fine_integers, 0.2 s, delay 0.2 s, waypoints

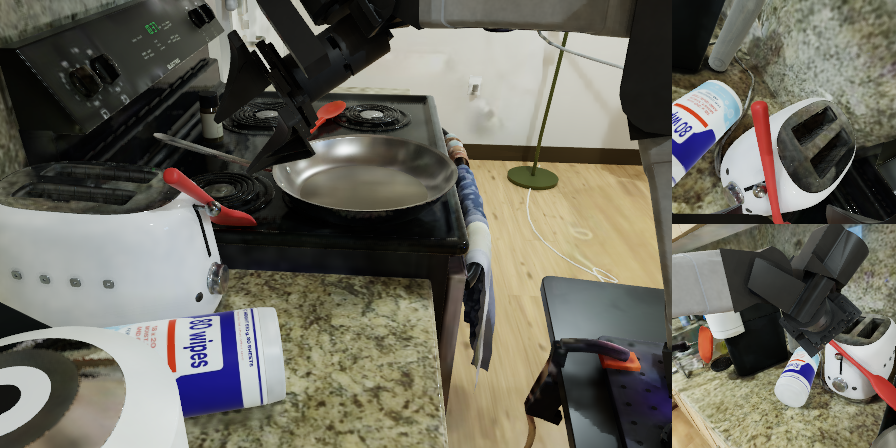R 510 -137 259, 76 43 -49, 65 -48 59, 74. Camera 272 415 491, 19 -84 -50, -98 -22 0
50979,-13726,25896,21181,15339,15247,7369

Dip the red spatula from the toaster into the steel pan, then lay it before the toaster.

50823,-11717,24259,21339,17328,15073,7368
